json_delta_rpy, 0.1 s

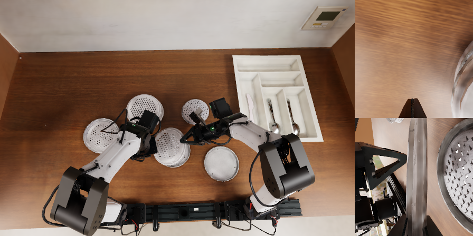R 254 -2 108, -18 88 -44, 6 -44 -90, 12. L 223 152 62, -2 0 -100, 20 -98 -1, 0. Camera 35 45 931, 36 -3 -93, -3 -100 2

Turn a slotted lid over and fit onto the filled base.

{"right": {"position": {"x": -1.0, "y": -0.2, "z": -3.7}, "rotation": {"roll": -0.1, "pitch": 0.2, "yaw": 0.0}, "grip": 0.00}, "left": {"position": {"x": 0.1, "y": -1.5, "z": -4.5}}}
